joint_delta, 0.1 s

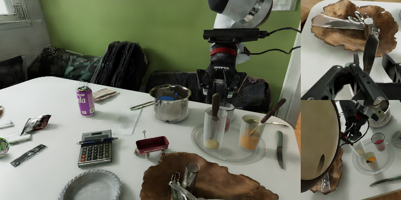R joints -13 24 9 -112 37 103 37, 499 112 187, -37 66 -65, 88 48 -1, 43. Camera 229 557 428, 71 -56 -43, -63 -78 -3

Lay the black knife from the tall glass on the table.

R506491503477503527490501
